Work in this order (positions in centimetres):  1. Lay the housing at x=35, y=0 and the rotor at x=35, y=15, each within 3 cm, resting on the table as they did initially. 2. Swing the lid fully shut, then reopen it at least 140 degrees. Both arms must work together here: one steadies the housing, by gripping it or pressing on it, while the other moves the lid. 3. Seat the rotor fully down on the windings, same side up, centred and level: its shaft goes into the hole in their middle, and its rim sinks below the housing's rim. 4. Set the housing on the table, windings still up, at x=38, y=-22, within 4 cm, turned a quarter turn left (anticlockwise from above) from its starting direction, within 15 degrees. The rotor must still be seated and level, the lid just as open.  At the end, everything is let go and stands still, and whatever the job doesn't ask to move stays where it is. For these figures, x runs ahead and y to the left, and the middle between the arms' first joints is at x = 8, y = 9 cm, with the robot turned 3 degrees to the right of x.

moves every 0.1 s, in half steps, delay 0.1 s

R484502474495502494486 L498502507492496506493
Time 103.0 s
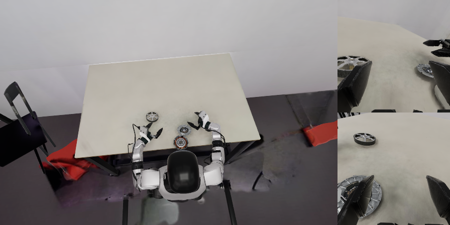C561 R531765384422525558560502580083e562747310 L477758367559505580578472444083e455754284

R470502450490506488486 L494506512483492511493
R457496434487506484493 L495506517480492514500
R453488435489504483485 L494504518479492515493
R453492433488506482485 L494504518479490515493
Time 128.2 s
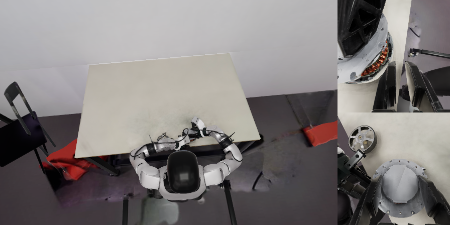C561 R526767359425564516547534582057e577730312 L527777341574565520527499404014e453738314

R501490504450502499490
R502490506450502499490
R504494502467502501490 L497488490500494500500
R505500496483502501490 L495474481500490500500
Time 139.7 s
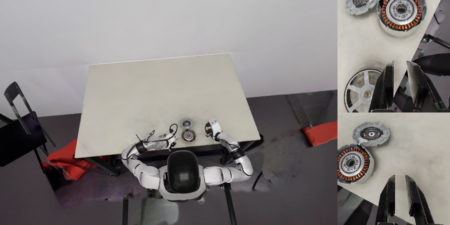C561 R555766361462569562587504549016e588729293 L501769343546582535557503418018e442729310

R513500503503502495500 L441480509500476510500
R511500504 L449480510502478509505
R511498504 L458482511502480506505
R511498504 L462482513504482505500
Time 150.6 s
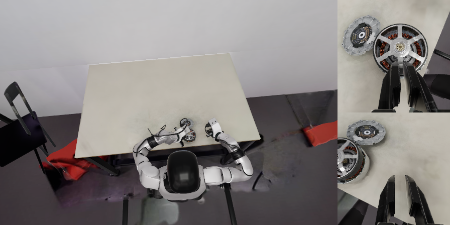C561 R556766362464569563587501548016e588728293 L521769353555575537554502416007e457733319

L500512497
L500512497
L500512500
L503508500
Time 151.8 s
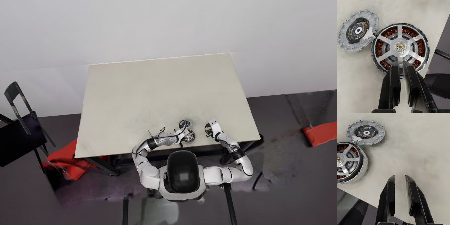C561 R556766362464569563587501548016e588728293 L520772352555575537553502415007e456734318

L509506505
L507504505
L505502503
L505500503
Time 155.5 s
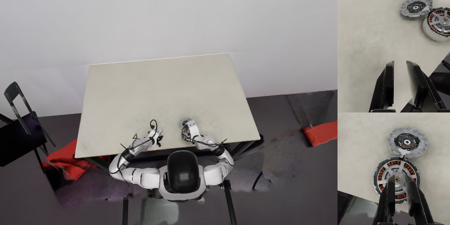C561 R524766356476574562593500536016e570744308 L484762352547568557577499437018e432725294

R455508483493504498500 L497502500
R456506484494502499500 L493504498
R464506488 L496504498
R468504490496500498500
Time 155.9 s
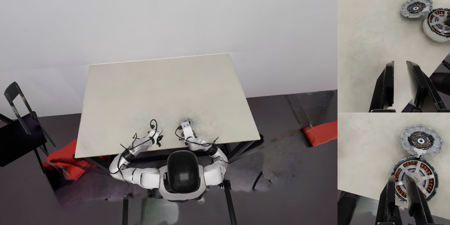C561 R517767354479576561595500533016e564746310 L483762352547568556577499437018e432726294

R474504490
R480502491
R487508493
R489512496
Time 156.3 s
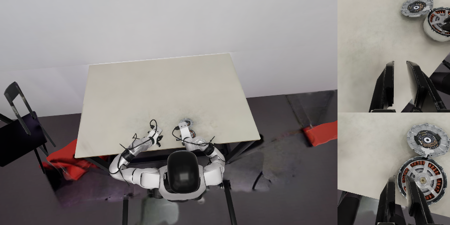C561 R515768354480577560595500532016e561747311 L483762352547568557578499437018e432726294

R492516496
R492516496e504498499
R492508496e504496502
R492504496
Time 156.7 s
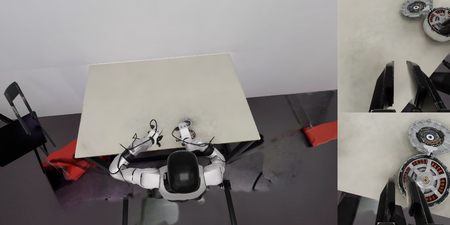C561 R515770353481578560595499531016e562747311 L483762352547568556577499437018e432726294

R492500496
R493500498
R493500498
R493500498
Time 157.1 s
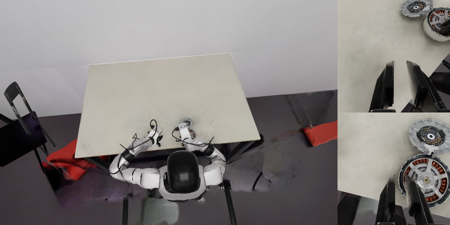C561 R515770353480578560595500532016e562747311 L483762352547568556577499437018e432726294

R496498498
R496498498
hold
hold
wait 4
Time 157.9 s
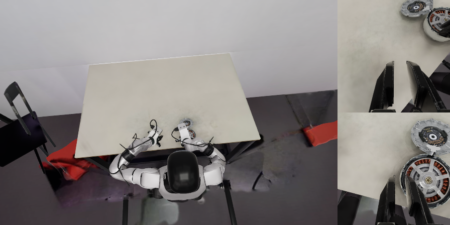C561 R514770353479577560595500533016e562747311 L483762352547568556578499437018e432726294

R498506501500502500500
R497512503500504500500
R497516505500506500500
R501520504499506498500
R504522502
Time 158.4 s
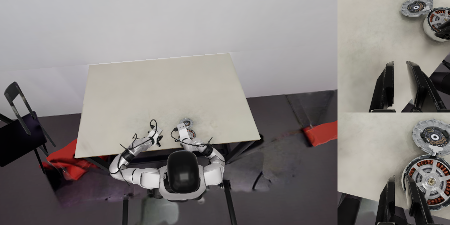C561 R513772354480577561595500531016e561748310 L483762352547568556578499437018e432726294

R506520501
R504514499
R503508500
R503506500
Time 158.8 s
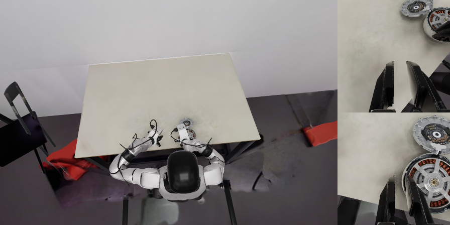C561 R513773354481577561595500530016e561748310 L483762352547568556578499437018e432726294

R503506500
R503504500499500498484
R502504499499500498484
R497502497
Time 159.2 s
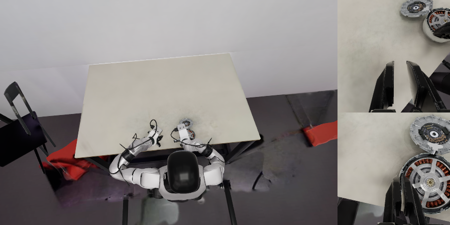C561 R513774354482577561596499530002e561748310 L483762352547568556578499437018e432726294

hold
hold
hold
hold
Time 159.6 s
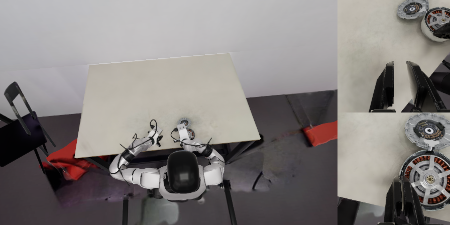C561 R513774354482577561596499530002e561748310 L483762352547568556578499437018e432726294

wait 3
R503486497
R506470498498498501498
R532470498500484503498
R559474503505472503498
R553478508507476502498
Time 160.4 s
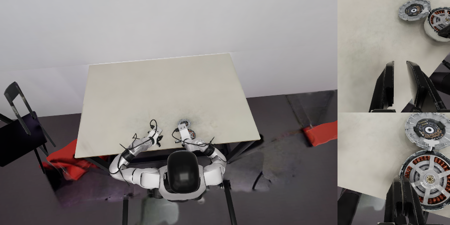C561 R520773352478580556593499538002e566745309 L483762352547568556578499437018e432726294

R545478505507472505498
R552478507506468508498
R558482515511478501498
R558478517513476503498
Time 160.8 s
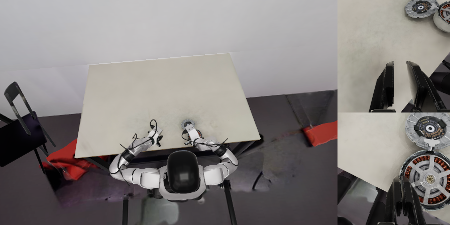C561 R528773350468581549585502553002e577739305 L483762352547568556578499437018e432726294

R557476516511468507498
R558480517511476501498
R562480522513476500498
R563480521512470506498
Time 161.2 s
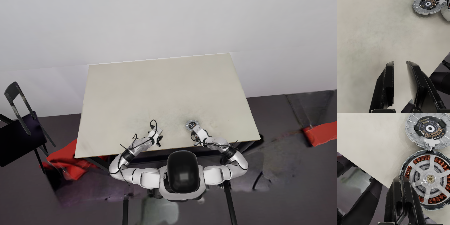C561 R538773349456580541574506568002e585730299 L483762352547568556578499437018e432726294

R559482522514474501498
R563482524514472499498
R565482520511466501498
R563484521512472498498
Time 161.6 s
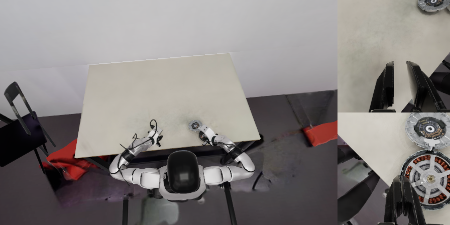C561 R550773349448578533561507579002e589724295 L483762352547568556578499437018e432726294

R569484521513472497498
R575484516512466498498
R569484516513470497498
R569486519512472496498
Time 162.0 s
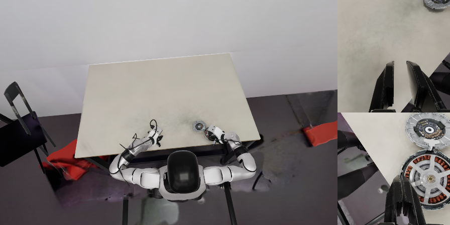C561 R561773351442577526547505588002e589722295 L483762352547568556578499437018e432726294

R561484515510474497498
R561484515510474497498
R556486511509480495498
R544488510509484495498
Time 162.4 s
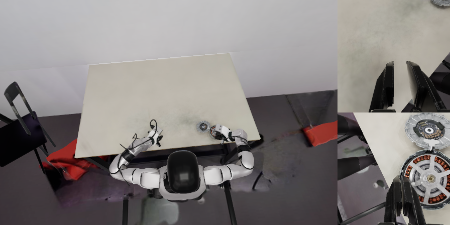C561 R569773351439577519535505593002e587724299 L483762352547568556578499437018e432726294

R538490508507486497498
R533490509509488498498
R528490509507492497498
R522496505506498495498
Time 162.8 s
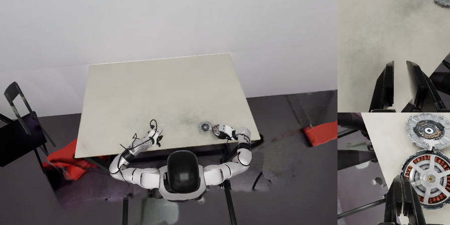C561 R573773352437576514526504596002e585727304 L483762352547568556578499437018e432726294

R515502506506500495498
R509500505506500498498
R508504504
R508508504
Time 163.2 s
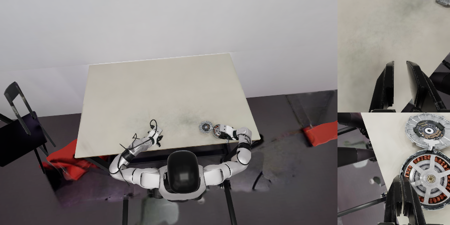C561 R574774352437576515526502597002e584727305 L483762352547568556578499437018e432726294

R507508502
R508506501
R509504498
R509504498
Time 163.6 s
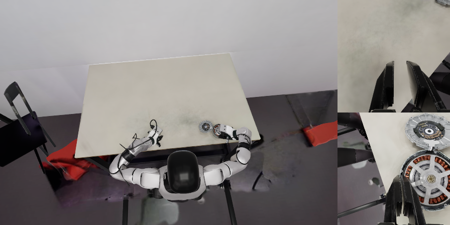C561 R574774353436575516525501597002e584728305 L483762352547568556578499437018e432726294

R507504499
R507504499
R507504499
R506504498
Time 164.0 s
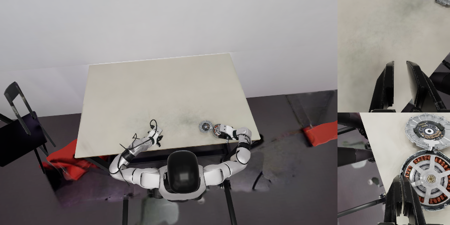C561 R574774353436575516525500597002e583728305 L483762352547568556578499437018e432726294

R506504498
R506504498
R506504498
R506504498
R506504498
R506504498
R503500497
R499498498500500500498
hold
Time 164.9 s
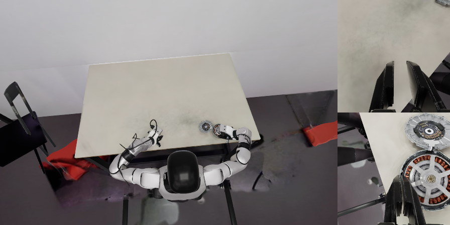C561 R574774353437576516525500597002e584728305 L483762352547568556578499437018e432726294

hold
R500498497498500501514
R500498497498500501512
R500498497500500500508
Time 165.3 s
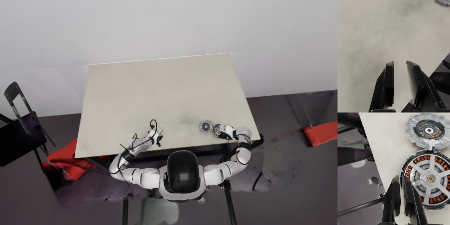C561 R574774353437576516525501597013e584728305 L483762352547568556578499437018e432726294

hold
hold
hold
hold
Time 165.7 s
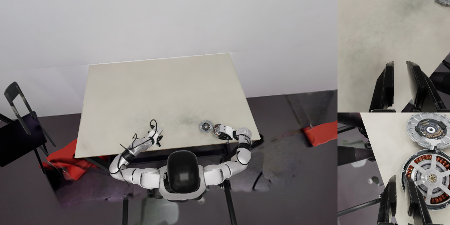C561 R574774353437576516525501597013e584727304 L483762352547568556578499437018e432726294

hold
R501478502
R500458503
R514438501501512502500
R528430500503522503500
R540426498503530503500
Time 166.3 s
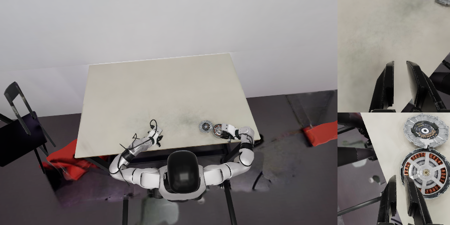C561 R579766351440578519532502595013e587722301 L483762352547568556578499437018e432726294

R540424501504532505500
R522448505505522503500
R503472507507510505500
R496488508505500503500
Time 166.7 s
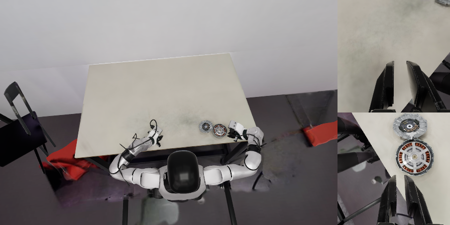C561 R584758350442577527545502589013e590716297 L483762352547568556578499437018e432726294

R499490506
R501492507
R501496504
R503496503e500490503
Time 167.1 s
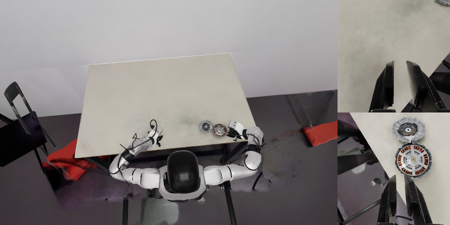C561 R583757351442576529545501589013e590716297 L483762352547568556578499437018e432726294

hold
hold
hold
hold
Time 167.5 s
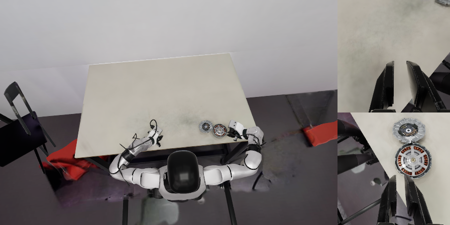C561 R583757351442576528544501590013e590715297 L483762352547568556578499437018e432726294

hold
hold
hold
hold
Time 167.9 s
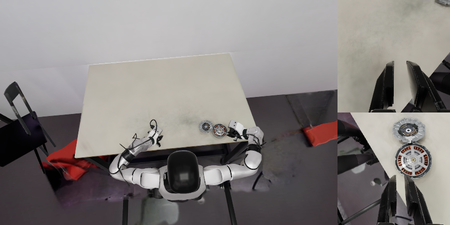C561 R583757351441576528544501590013e590715297 L483762352547568556578499437018e432726294

hold
hold
hold
hold
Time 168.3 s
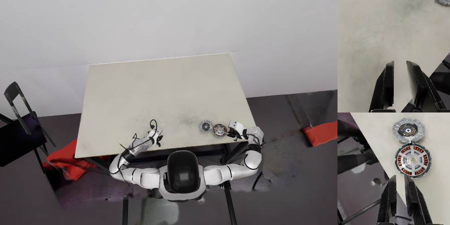C561 R583757351441576528544501590013e590715297 L483762352547568556578499437018e432726294

hold
hold
hold
hold
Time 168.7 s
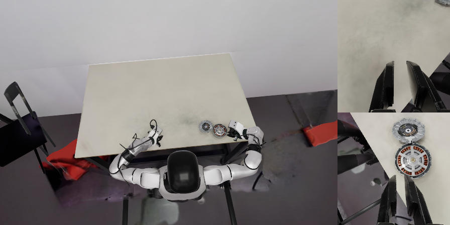C561 R583757351441576528544501590013e590715297 L483762352547568556578499437018e432726294

done
